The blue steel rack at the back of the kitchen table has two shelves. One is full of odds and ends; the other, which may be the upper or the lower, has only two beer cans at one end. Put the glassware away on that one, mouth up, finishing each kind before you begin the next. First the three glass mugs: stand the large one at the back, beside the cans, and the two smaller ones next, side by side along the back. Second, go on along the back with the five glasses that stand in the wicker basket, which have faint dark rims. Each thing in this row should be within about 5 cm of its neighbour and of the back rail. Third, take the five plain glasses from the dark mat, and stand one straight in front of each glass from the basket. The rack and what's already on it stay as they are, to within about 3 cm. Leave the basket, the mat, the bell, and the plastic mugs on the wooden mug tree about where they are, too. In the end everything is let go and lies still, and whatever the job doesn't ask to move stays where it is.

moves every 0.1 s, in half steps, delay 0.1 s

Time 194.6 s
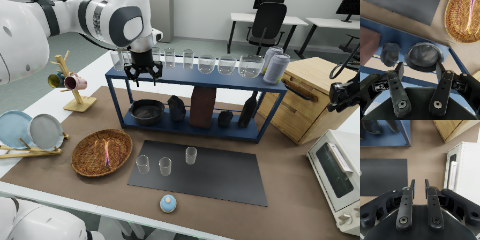C542 R623577346504597526599500485021e605539213 L471594398496598521598499522064e418539277

L516576439513482505500
L516576439513482505500
L511574438513484505500
L511572438515486505500
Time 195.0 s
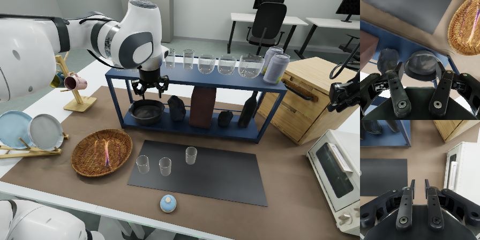C542 R623577346504597526599500485021e605539213 L476605390492597523595500531064e418539272

L509572437515488505500
L507570435515490505500
L504568434513492505500
L502566434513492505500
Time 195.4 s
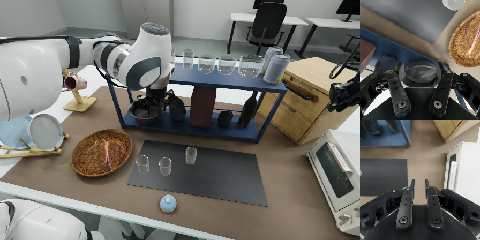C542 R623577346504597526599500485021e605539213 L480616381489596525593501537064e418539267

L502566432513494505500
L500564433513496503500
L499564431513498503500
L498562431513500503500
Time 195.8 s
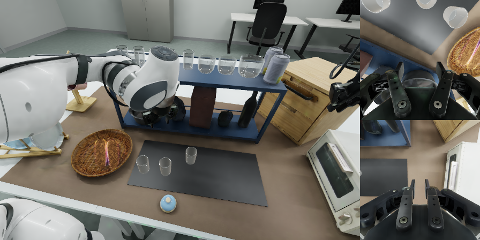C542 R623577346504597526599500485021e605539213 L484627371487596526591502541064e418540262

L497562429513500501500
L499562431513502501500
L500560433513502501500
L501556438510502500500
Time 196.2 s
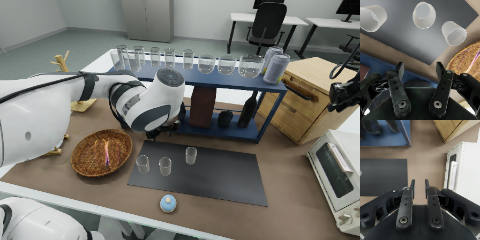C542 R623577346504597526599500485021e605539213 L486636361485595528591502541064e417541258

L497544449510500498500
L498536460508500498500
L497530466508500498500
L498526470505502497500
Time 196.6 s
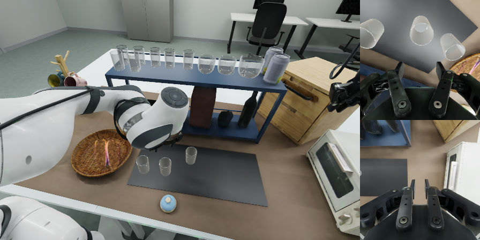C542 R623577346504597526599500485021e605539213 L487642356484594529591502541064e417541256

L498522474505502497500
L495516478505502497500
L496514480505502497500
L496514482505502497500
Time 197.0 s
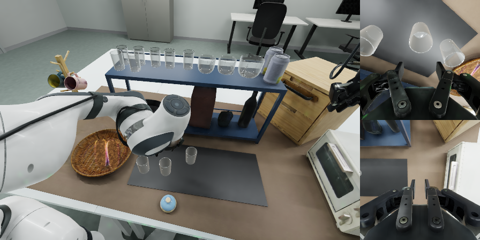C542 R623577346504597526599500485021e605539213 L488645353484594529591503541064e417541256

L498514480505502497500
L498514480505502497500
L498514482505502497500
L497510486505502495500
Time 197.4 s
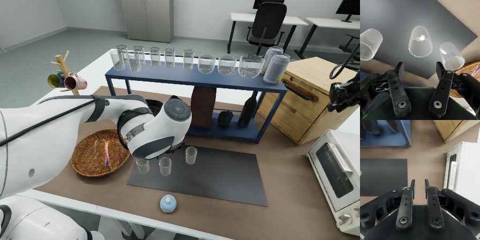C542 R623577346504597526599500485021e605539213 L489646351484594529591503541064e417541255

L496506489505502495500
L494504491
L492502493
L492502493
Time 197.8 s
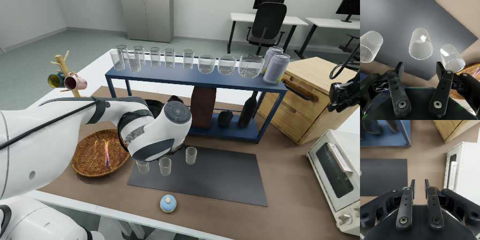C542 R623577346504597526599500485021e605539213 L489647351485594529591502541064e417542255

L492500493
L492500493
L493498495
L493496497
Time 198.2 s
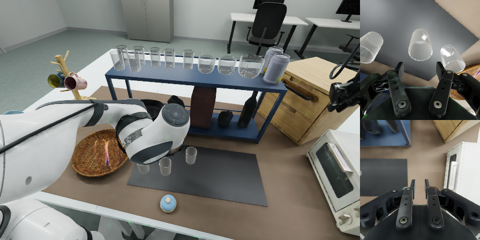C542 R623577346504597526599500485021e605539213 L489647350486594531591500540064e416542254

L496498501
hold
hold
L502502502
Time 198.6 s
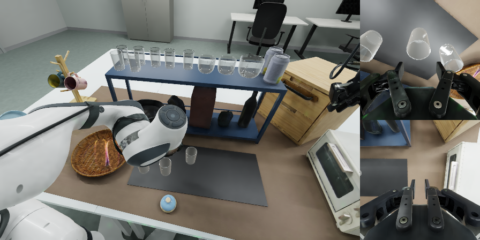C542 R623577346504597526599500485021e605539213 L488647350487594532591499541064e416542252

L504502501
L504502499
L504502499
L504502499
L504502501
L502502502
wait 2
L502498502
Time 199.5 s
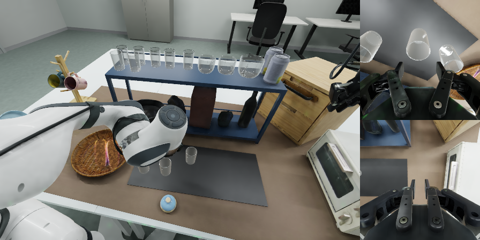C542 R623577346504597526599500485021e605539213 L488647350486594532591500541064e416542252

L503498503
L502498502
L502498502
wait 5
L498512500500500502508
L498526502500500502508
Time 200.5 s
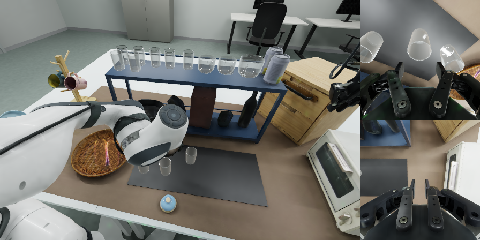C542 R623577346504597526599500485021e605539213 L488647350487594531592499540064e416542253

L500546502500500502508
L500558502
L497552505
L493550506
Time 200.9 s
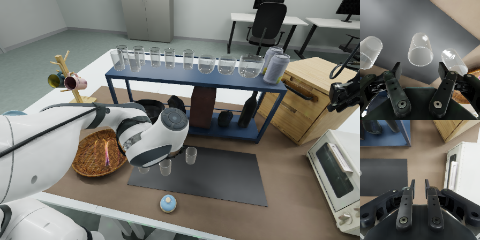C542 R623577346504597526599500485021e605539213 L489653349487595529592501539072e418541256

L491544506504496501500
L491540506506494501500
L491534506506494501500
L491530506506494501500
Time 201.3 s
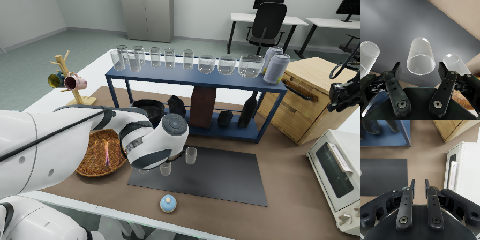C542 R623577346504597526599500485021e605539213 L489659349487595528592501539072e420540260

L491528506506496501500
L491522504509496502500
L491522504509496502500
L491524504508496500500
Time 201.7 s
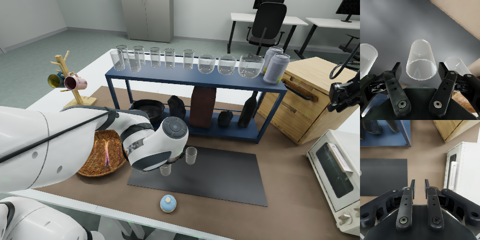C542 R623577346504597526599500485021e605539213 L490661349487595529592501539072e421540262

L491520504506496501500
L489516504506496501500
L491510504506496501500
L491508504508496500500
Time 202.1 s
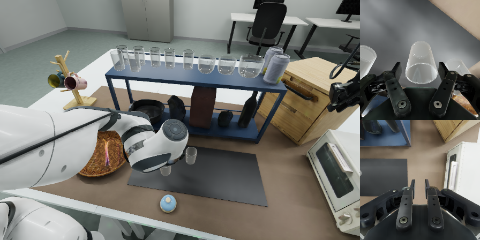C542 R623577346504597526599500485021e605539213 L489663349487595528592501539072e422540263

L491506504508496500500
L491506504508496500500
L490504502506496501500
L492502502
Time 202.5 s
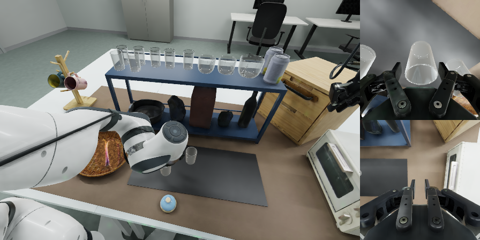C542 R623577346504597526599500485021e605539213 L489664350487594530592500540072e422540263

L494498501
L496496501
L496494501
L498494500
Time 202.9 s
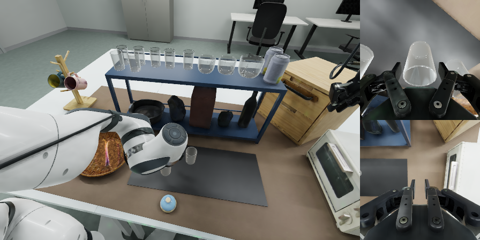C542 R623577346504597526599500485021e605539213 L489664350486594531591500541072e422540263

L498496500
hold
hold
hold
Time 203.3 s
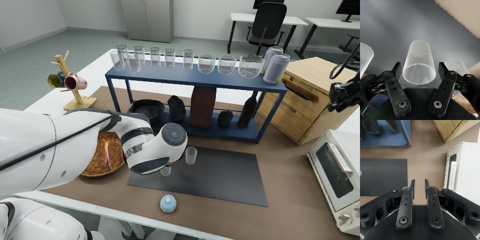C542 R623577346504597526599500485021e605539213 L488663350486594532591500541072e422540262

hold
hold
L502500500498500500460
L502500500498500500460
L502500500498500500460
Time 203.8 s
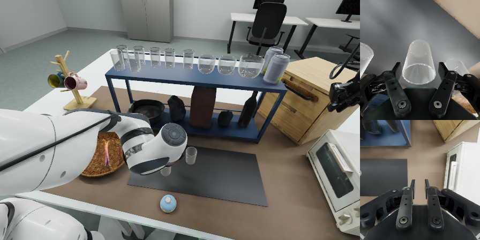C542 R623577346504597526599500485021e605539213 L488663350486594532591500541057e422540262

L502500500498500500460
L502500500498500500460
L502500500498500500460
L502500500498500500460
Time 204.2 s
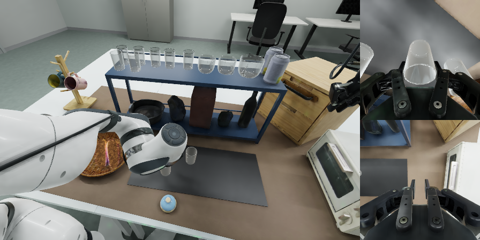C542 R623577346504597526599500485021e605539213 L488663350486594532591500541054e422540262

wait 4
L502484500
L502468500
L500444500
L500420498
L499430496
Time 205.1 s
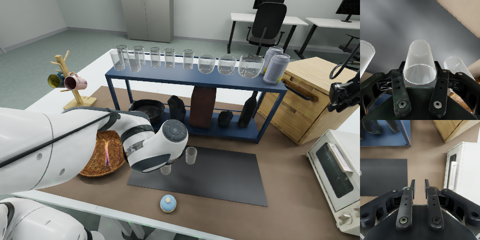C542 R623577346504597526599500485021e605539213 L489659351486594530591500542054e421541261

L498448492
L496472491
L496486489
L496492491
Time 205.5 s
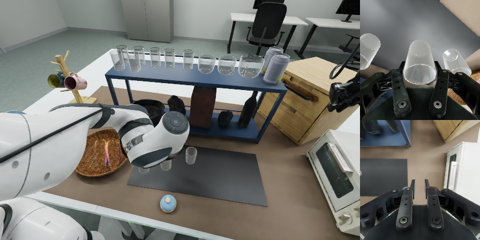C542 R623577346504597526599500485021e605539213 L489654351486594531591500542054e419541257

L496492491
L496492493
L495494495
L495496497
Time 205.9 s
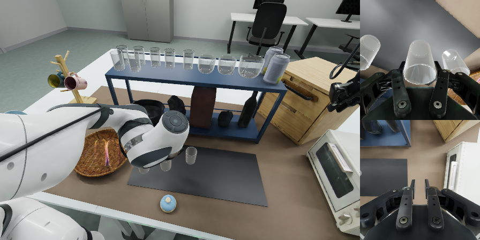C542 R623577346504597526599500485021e605539213 L489653350486594531591500541054e419541257

L496500499
L496502499
L496504499
L498504500
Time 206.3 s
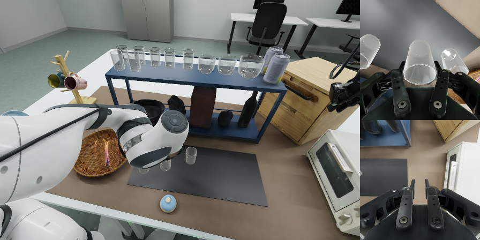C542 R623577346504597526599500485021e605539213 L488653350486594531591500541054e418541256

hold
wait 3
L501482514
L498464527502502500490
L494436546502506500490
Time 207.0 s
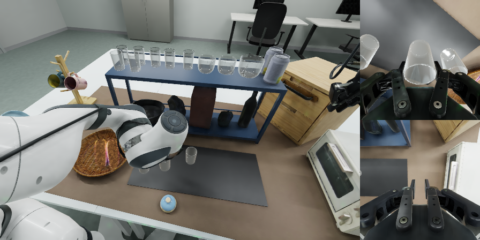C542 R623577346504597526599500485021e605539213 L488652351486594531591500541054e418541255

L492414559500508500490
L488396566500512502490
L486390570498514502490
L486388570498516502490
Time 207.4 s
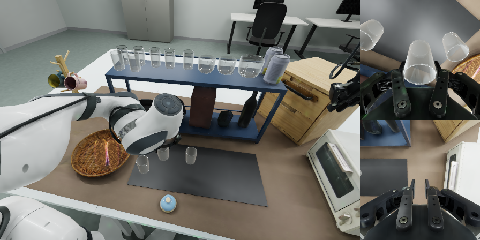C542 R623577346504597526599500485021e605539213 L485637361489594533594499534054e415542254

L487388572498518502490
L487388572497518503490
L485388575497518503490
L483386575497518503490
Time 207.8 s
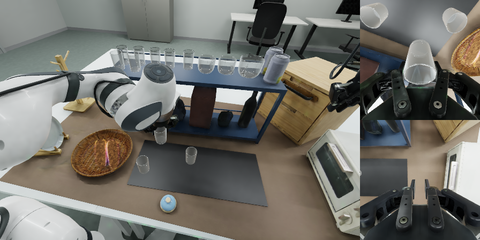C542 R623577346504597526599500485021e605539213 L483622369492594535597499526054e413542255

L484386577497518503490
L484386579497518503490
L485388583495518503490
L486390587495516503490
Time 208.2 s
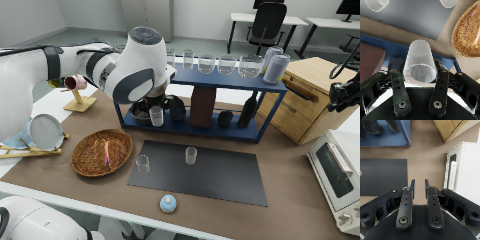C542 R623577346504597526599500485021e605539213 L480604378496593537599498515054e413541257

L487390591495516503490
L489398592493516504490
L489406592493514504490
L491420594493514504490
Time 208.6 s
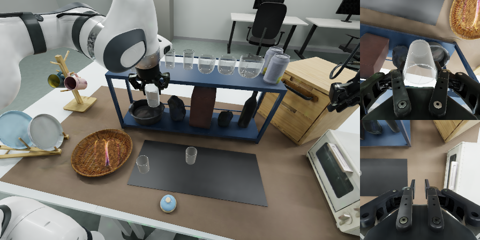C542 R623577346504597526599500485021e605539213 L477587388499593537600499506054e413540262

L491430594492512502490
L494440597492512502490
L493446602492510502490
L494456608494510501490
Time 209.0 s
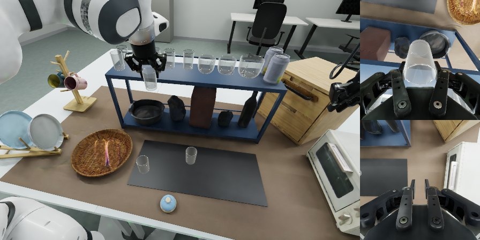C542 R623577346504597526599500485021e605539213 L475576397501593537600499499054e415539271

L494464614494510501490
L494476618494510501490
L495486622492510502490
L495498620492510502490
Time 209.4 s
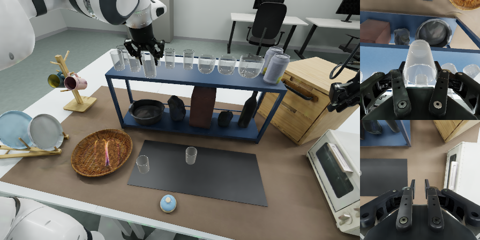C542 R623577346504597526599500485021e605539213 L473569410503593537600500492054e418539282

L498508613492508502490
L497512593494506501490
L498520578494504501490
L498524566494502501490
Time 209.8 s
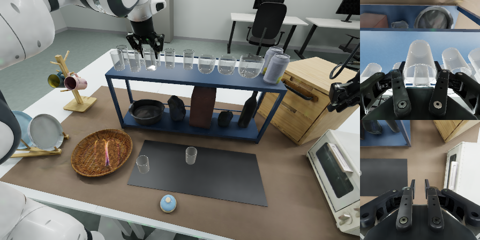C542 R623577346504597526599500485021e605539213 L473569421505593536599500487054e421540292

L496524556
L494528546
L492530541
L493532536496500501490
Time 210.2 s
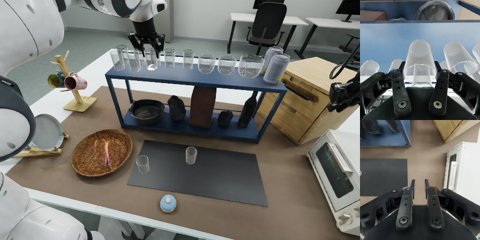C542 R623577346504597526599500485021e605539213 L473571425505593535599501486054e422541296

L493532532
L495534532
L494534530
L496536529
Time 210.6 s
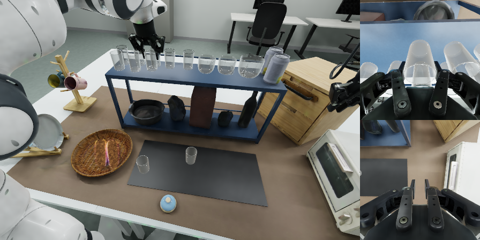C542 R623577346504597526599500485021e605539213 L473572426504594535599501485054e422542297

L496532528
L496530528
L494526528
L494524528
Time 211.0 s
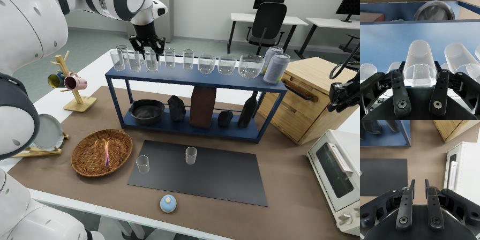C542 R623577346504597526599500485021e605539213 L473573426504594534599501485054e422542297

L494524528
L496524528
L497522523
L499516516
L502508508
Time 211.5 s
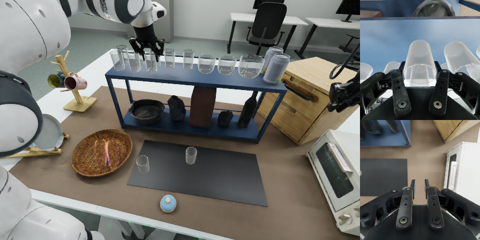C542 R623577346504597526599500485021e605539213 L472577429504594534599501486054e422542299

hold
L503498497
hold
hold
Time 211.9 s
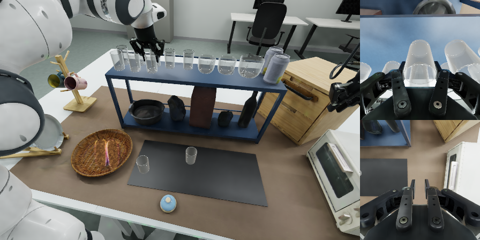C542 R623577346504597526599500485021e605539213 L473577430505594534599500485054e422542299

hold
hold
hold
hold
L498498498498498500514
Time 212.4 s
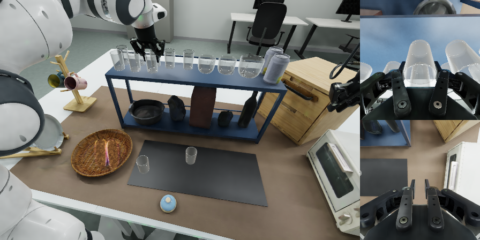C542 R623577346504597526599500485021e605539213 L473577429505594534599500485054e422542299

L498498498498498500511
L498498498498498500511
L498500498498498500508
hold
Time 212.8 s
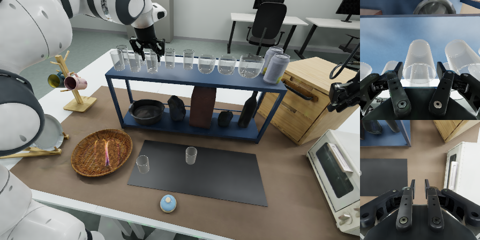C542 R623577346504597526599500485021e605539213 L473576430505594535599500485065e422542299

hold
hold
hold
hold
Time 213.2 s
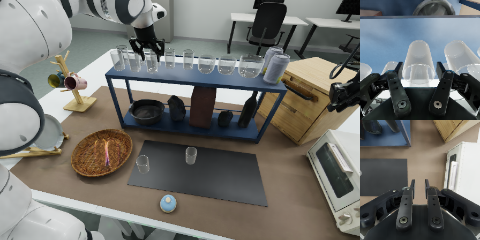C542 R623577346504597526599500485021e605539213 L472576429504594534599501486065e422542299

hold
hold
L501492485
L498482470
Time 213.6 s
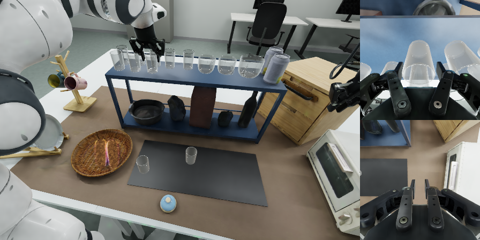C542 R623577346504597526599500485021e605539213 L472577429504594533599500486065e422542299

L496474452
L492470436502502500500
L497480421504504499500
L501496410506506499500
